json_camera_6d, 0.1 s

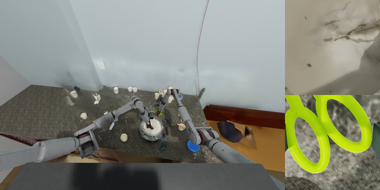R 172 174 989, -10 62 78, 59 -59 55, 66. L 84 248 813, 43 70 57, -13 68 -73, 70. Base. Camera 878, 0 -69 -73
{"right": {"position": [0.172, 0.174, 0.989], "rotation": [-0.802, -0.511, 0.309, 0.589, -0.594, 0.548], "gripper": 0.066}, "left": {"position": [0.084, 0.248, 0.813], "rotation": [0.892, -0.242, -0.381, -0.127, 0.676, -0.725], "gripper": 0.070}, "base": [0.000, 0.000, 0.000]}

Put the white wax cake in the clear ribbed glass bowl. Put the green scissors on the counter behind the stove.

{"right": {"position": [0.171, 0.182, 1.000], "rotation": [-0.800, -0.512, 0.312, 0.592, -0.588, 0.551], "gripper": 0.025}, "left": {"position": [0.084, 0.250, 0.816], "rotation": [0.892, -0.241, -0.382, -0.128, 0.676, -0.725], "gripper": 0.028}, "base": [0.000, 0.000, 0.000]}
